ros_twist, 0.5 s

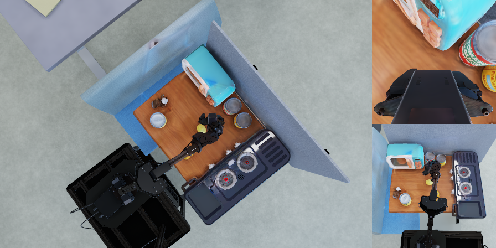R 449 -15 76, 32 31 -90, 72 -70 2, 49. Camera 322 -1 1112, 3 3 -100, 75 -66 0

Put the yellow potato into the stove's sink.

twist: {linear: {x: -0.045, y: -0.011, z: -0.013}, angular: {x: -0.28, y: 0.21, z: 0.30}}
gripper: {position: 0.049}
